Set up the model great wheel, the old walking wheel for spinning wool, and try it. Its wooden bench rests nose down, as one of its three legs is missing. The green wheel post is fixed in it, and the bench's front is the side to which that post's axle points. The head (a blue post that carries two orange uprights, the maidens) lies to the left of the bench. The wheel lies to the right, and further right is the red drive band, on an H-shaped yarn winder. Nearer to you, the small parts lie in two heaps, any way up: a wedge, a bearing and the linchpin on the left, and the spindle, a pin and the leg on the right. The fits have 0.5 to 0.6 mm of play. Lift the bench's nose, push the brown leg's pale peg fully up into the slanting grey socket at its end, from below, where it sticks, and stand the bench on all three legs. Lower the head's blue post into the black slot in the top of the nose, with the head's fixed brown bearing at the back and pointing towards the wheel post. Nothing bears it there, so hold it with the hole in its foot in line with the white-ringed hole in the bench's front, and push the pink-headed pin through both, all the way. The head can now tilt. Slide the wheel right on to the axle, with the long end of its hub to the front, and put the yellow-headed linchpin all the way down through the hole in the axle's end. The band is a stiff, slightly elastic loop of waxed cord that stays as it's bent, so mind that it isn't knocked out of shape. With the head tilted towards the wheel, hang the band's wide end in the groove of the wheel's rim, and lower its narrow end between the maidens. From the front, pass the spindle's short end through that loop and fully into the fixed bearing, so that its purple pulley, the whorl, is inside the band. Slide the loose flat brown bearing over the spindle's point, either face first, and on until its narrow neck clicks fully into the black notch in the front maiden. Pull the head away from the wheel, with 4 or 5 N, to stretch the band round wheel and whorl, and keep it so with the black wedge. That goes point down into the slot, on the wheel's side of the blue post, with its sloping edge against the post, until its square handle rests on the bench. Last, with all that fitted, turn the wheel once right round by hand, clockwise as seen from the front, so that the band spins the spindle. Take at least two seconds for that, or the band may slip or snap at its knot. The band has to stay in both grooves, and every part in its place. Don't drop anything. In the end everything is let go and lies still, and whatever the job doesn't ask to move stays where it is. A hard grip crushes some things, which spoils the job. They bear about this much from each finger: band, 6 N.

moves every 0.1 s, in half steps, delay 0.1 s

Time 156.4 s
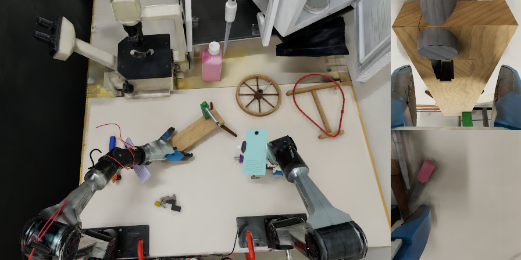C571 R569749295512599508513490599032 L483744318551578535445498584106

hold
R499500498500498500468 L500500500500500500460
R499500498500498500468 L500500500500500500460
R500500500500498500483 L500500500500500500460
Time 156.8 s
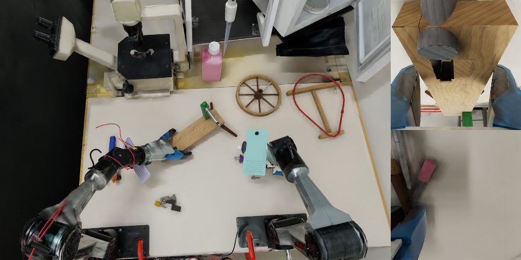C571 R569749295512599508514490599017 L483744318551578535445498584092

R500500500500500500488 L500500497500500500460
R500500500500500500488 L500500497500500500460
R500500500500500500488 L500500497500500500460
hold
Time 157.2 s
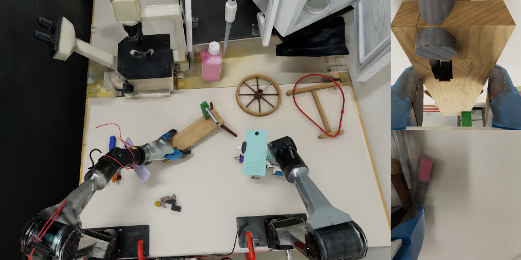C571 R569749295512599508514491599012 L483744318551578536445498584083

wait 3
R500500500500500500514
R500500500500500500512
R500500500500500500508
hold
hold
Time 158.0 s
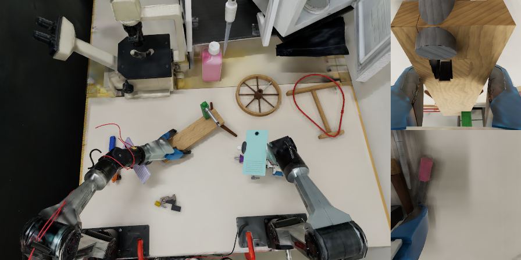C571 R569749295512599508514491599023 L483744318551578536445498584083

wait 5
R498506501501496504500
R498512501502492509500
R496516501503490513500
R494514499502492512500
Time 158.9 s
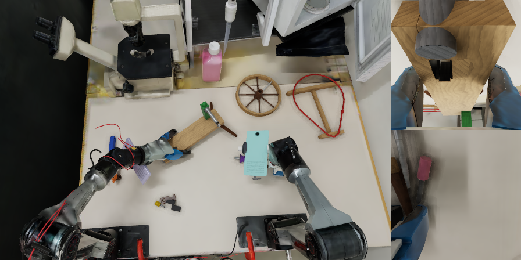C571 R569750295511599509511490599023 L483744318551578536445498583083

R494514499501496507500
R494514499
R493514498
R493514498
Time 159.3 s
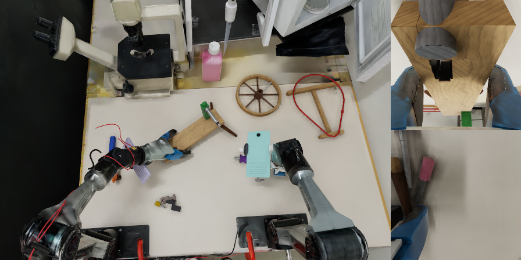C571 R569750295508599509508490599023 L483744318551578536445498583083

R496514498
R494514499
R494514499
R496514498
R496514498
R494514499
R494514499
R494514499
R494514499
R497504500500504500500
R500496500499506496500
R499498498499506496500
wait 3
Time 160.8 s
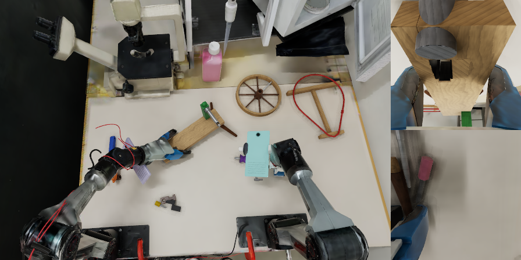C571 R569750295510599510510489599023 L483744318551578536445498583083

hold
R498498501498500501477
R498498501498500501477
R498498501500500500488
